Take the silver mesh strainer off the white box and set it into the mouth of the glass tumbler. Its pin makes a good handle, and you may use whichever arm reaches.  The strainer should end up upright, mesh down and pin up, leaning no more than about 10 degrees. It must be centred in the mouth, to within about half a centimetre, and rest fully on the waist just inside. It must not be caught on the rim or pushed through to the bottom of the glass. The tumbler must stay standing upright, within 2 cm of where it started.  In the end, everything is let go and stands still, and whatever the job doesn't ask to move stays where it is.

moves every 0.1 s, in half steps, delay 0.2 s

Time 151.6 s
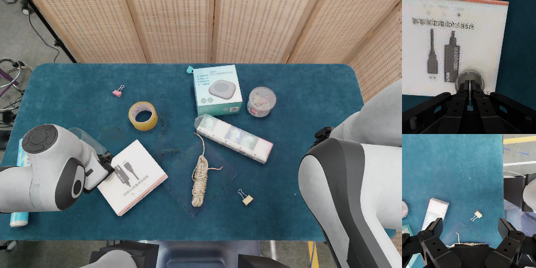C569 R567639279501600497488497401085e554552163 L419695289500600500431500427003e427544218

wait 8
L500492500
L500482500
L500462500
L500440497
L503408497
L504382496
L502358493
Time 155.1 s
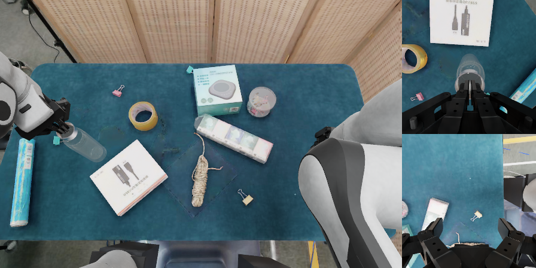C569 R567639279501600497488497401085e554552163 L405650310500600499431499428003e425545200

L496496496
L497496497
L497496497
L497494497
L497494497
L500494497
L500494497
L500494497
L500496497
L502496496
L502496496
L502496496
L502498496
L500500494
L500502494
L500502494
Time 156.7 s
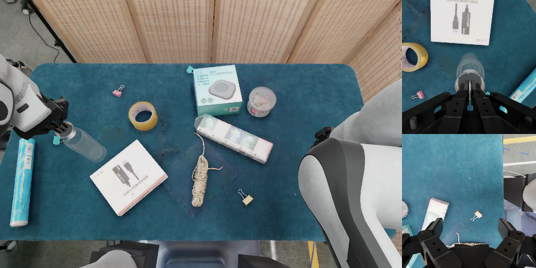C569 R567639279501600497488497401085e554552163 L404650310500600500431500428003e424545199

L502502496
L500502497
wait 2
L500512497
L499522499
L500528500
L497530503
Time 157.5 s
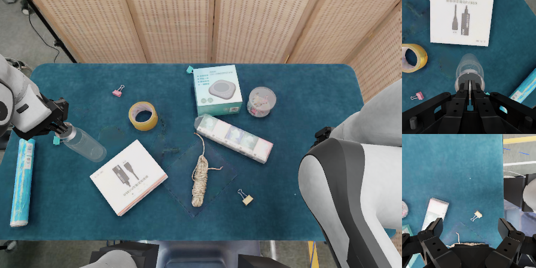C569 R567639279501600497488497401085e554552163 L405650309500600500431500428003e424545199

L497528506
L495528510
L494524511
L494522511
L493520512
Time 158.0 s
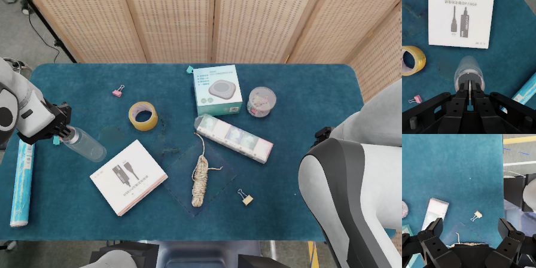C569 R567639279501600497488497401085e554552163 L405653308501600500431500427003e424545199

L493518512
L494516514
L494516514
L494516514
L494514511
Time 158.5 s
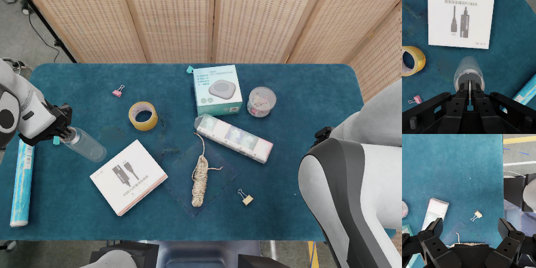C569 R567639279501600497488497401085e554552163 L405654308501600500431501427003e424545200

L494512508
L496506507
L496500504
L497494503
L497492503
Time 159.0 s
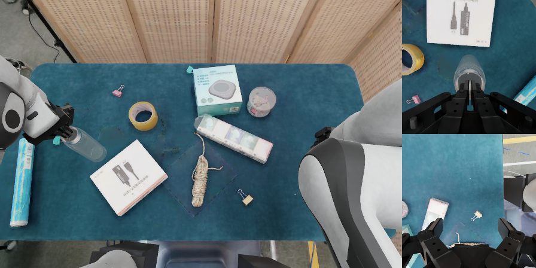C569 R567639279501600497488497401085e554552163 L405657309500600500431500427003e424544202

L498492504
L499492501
L500494500
L500496497
L502498496
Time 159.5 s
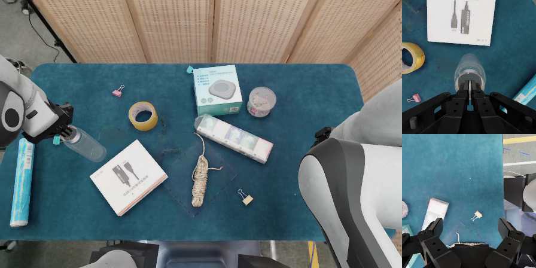C569 R567639279501600497488497401085e554552163 L404656310500600500431500427003e425544203

L502498496
L502498496
hold
hold
hold
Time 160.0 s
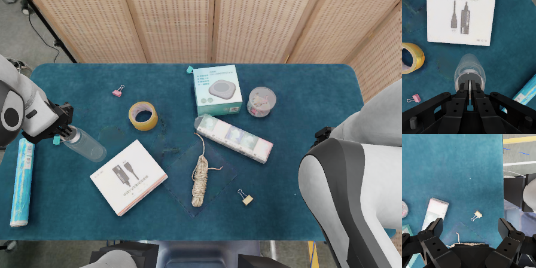C569 R567639279501600497488497401085e554552163 L404656310500600500431500427003e424544203

hold
L501504499
L501508499
L501514499
L501518499
L500524500
L500528500
L500536500
L500542500
L500546500
L501546501
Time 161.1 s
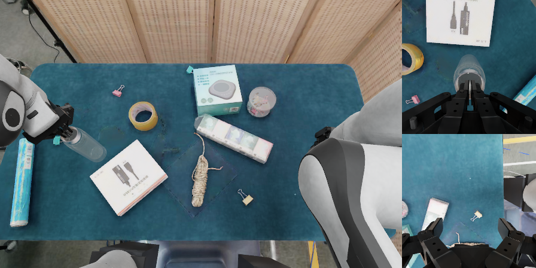C569 R567639279501600497488497401085e554552163 L404657309500600499431499427003e424544203

L501542501
L501538501
L501532501
L501528501
L501522501
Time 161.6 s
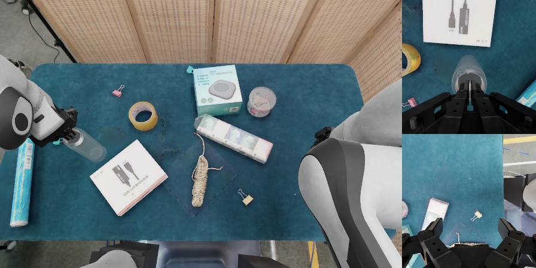C569 R567639279501600497488497401085e554552163 L404662309500600499432499427003e425544206

L501520501
L501518501
L501518501
L503516500
L501512499
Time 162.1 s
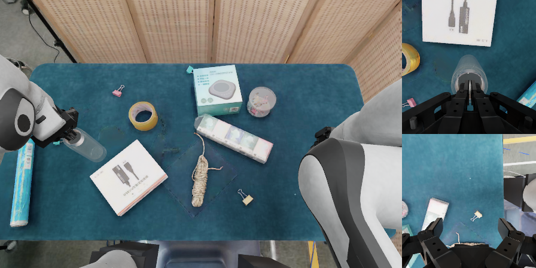C569 R567639279501600497488497401085e554552163 L404663310499600499432499427003e425544207

L500506500
hold
hold
hold
hold
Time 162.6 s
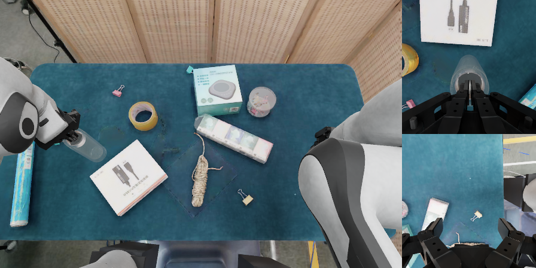C569 R567639279501600497488497401085e554552163 L404665309499600500431499428003e425544208

L501498501501498499514
L501498501500498500509
L500498500500498500509
hold
hold
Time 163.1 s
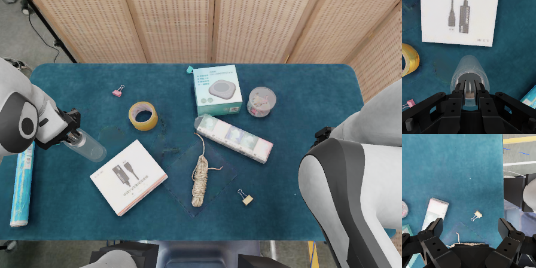C569 R567639279501600497488497401085e554552163 L404665310500600500431500427013e425544208

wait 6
L501490501
L503482500
L503460500
L501440499
L503414497500500500520
L502396496500500500520
L503398494503500500540
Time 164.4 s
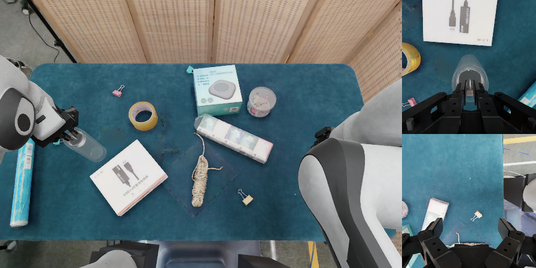C569 R567639279501600497488497401085e554552163 L404662310500600499431499427012e425544207

L502406493503500500533
L500430492501498501540
L500450492499498501540
L500472492499498501531
L499486493499498501519
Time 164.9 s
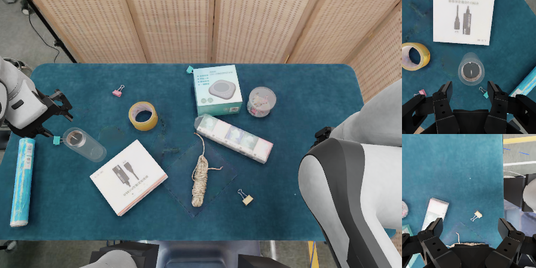C569 R567639279501600497488497401085e554552163 L405646311501600501431501428060e424545198

L499492493499498501506
L500494492
L500494492
L500494492
L499492493
L499492496
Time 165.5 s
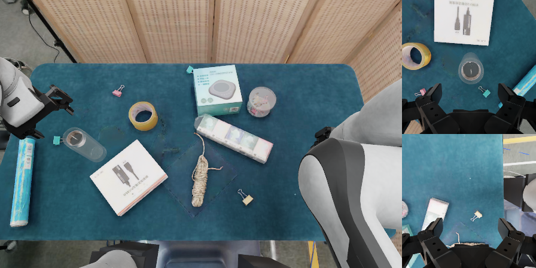C569 R567639279501600497488497401085e554552163 L405644310501600500432501427085e424545197

L497494497
L497496497
hold
hold
hold
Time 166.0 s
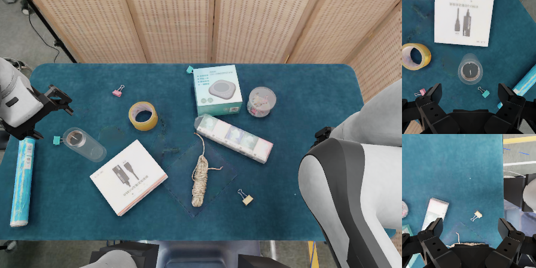C569 R567639279501600497488497401085e554552163 L405643310501600500432501427085e424545196

hold
hold
hold
hold
hold
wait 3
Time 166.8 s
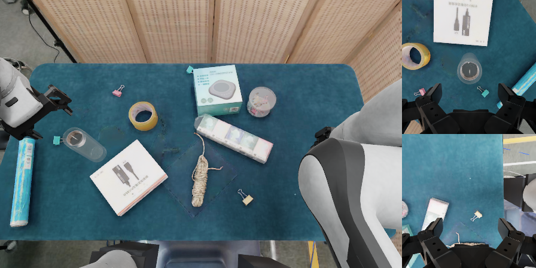C569 R567639279501600497488497401085e554552163 L404643309500600500432500427085e424545196

hold
hold
hold
hold
hold
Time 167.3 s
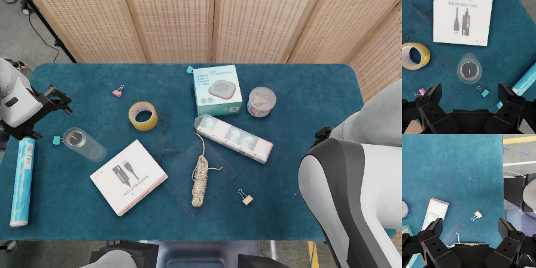C569 R567639279501600497488497401085e554552163 L404643309500600500432500427085e424545196

hold
hold
hold
hold
hold
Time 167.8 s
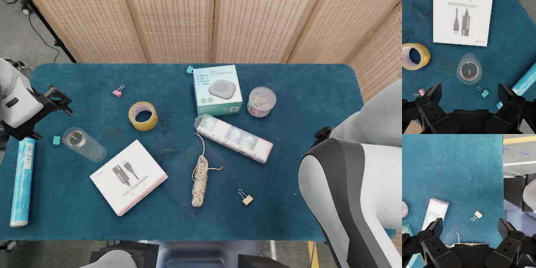C569 R567639279501600497488497401085e554552163 L405643309500600500432500427085e424545196

done
